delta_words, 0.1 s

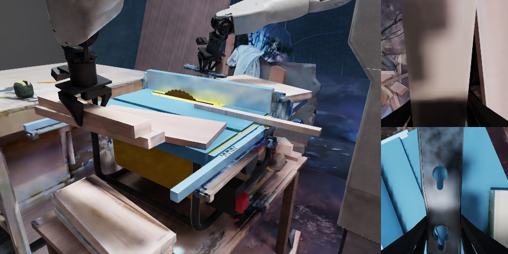R 65 218 1223, -27 90 34, 85 6 52, 42. L -245 227 635, -7 98 17, 61 -9 79, 54. Camera 617, 0 37 93, 100 0 0

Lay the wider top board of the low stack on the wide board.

R right 1 down 21 near 2 cw 1 close 42 L right 26 up 5 away 30 tipaway 1 cw 1 close 41
